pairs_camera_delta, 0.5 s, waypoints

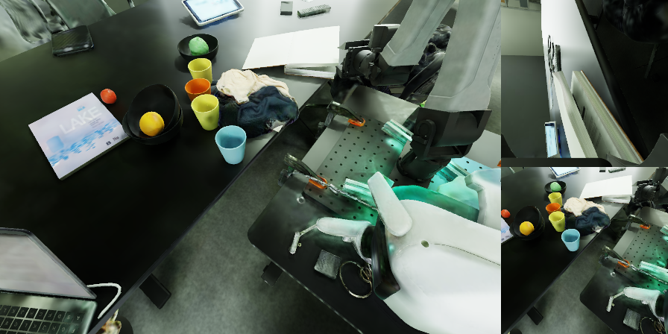R 302 -377 690, 3 -61 79, 10 79 61, 51. Camera 464, -4 -53 -85

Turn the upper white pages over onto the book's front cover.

position x=-22 y=-56 z=-81 rotation rx=+9.1 ry=+10.2 rz=-5.8 grip=-4
